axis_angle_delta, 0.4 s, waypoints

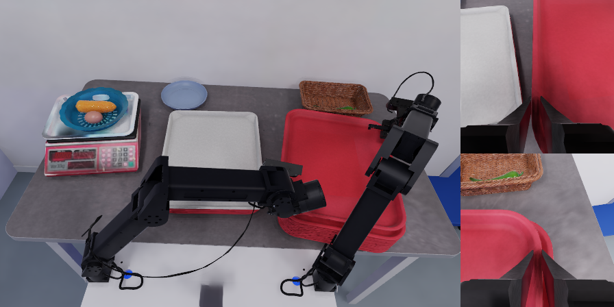R 439 -558 148, 61 -12 -78, -18 -98 0, 11. L 201 -178 152, 72 -13 -68, -17 -99 1, 11. Camera -273 -23 840, 65 -1 -76, 3 -100 4

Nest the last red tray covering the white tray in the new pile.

right position: -0.2 -2.0 -2.7; rotation: -0.18 -0.81 0.55 1.5; gripper: 0.0
left position: -0.3 -2.1 -3.0; rotation: 0.28 -0.93 0.22 1.4; gripper: 0.0
